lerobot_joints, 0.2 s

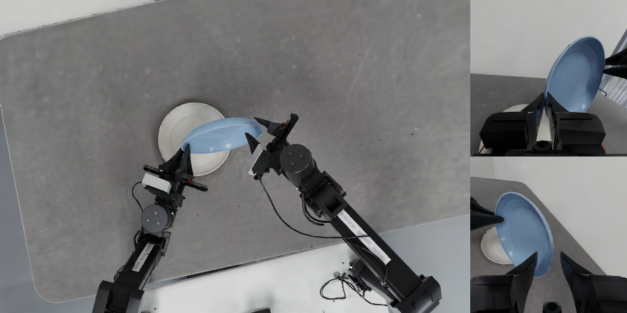R joints 25 82 68 -14 -4 -32, 412 -101 248, 75 41 -52, 64 -64 43, 39. L joints -29 103 35 70 6 -16, 413 67 166, 84 -54 1, -52 -80 29, 4. Camera 284 -30 1311, 7 -1 -100, -23 -97 0
{"right_j1.pos": 25.2, "right_j2.pos": 81.6, "right_j3.pos": 68.1, "right_j4.pos": -13.9, "right_j5.pos": -4.0, "right_j6.pos": -31.8, "right_grip.pos": 43, "left_j1.pos": -28.6, "left_j2.pos": 102.8, "left_j3.pos": 35.5, "left_j4.pos": 69.6, "left_j5.pos": 6.1, "left_j6.pos": -16.2, "left_grip.pos": 4}

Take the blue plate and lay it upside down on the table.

{"right_j1.pos": 25.2, "right_j2.pos": 83.1, "right_j3.pos": 68.6, "right_j4.pos": -12.4, "right_j5.pos": -4.0, "right_j6.pos": -31.3, "right_grip.pos": 42, "left_j1.pos": -28.6, "left_j2.pos": 102.8, "left_j3.pos": 35.5, "left_j4.pos": 69.6, "left_j5.pos": 6.1, "left_j6.pos": -16.2, "left_grip.pos": 0}
